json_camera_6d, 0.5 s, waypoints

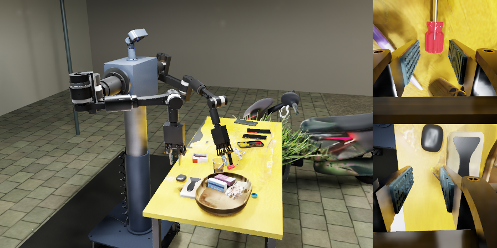R -51 183 1602, 3 89 46, 97 9 -24, 34. L 230 216 1816, 26 96 -10, 53 -23 -82, 36. Camera 863, 0 -94 -34
{"right": {"position": [-0.051, 0.183, 1.602], "rotation": [0.257, -0.449, 0.856, 0.966, 0.090, -0.243], "gripper": 0.034}, "left": {"position": [0.230, 0.216, 1.816], "rotation": [0.807, -0.164, 0.568, 0.529, -0.229, -0.817], "gripper": 0.036}}

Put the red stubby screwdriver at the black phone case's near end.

{"right": {"position": [-0.052, 0.183, 1.602], "rotation": [0.258, -0.449, 0.855, 0.965, 0.089, -0.245], "gripper": 0.035}, "left": {"position": [0.230, 0.226, 1.814], "rotation": [0.806, -0.166, 0.568, 0.529, -0.228, -0.817], "gripper": 0.000}}
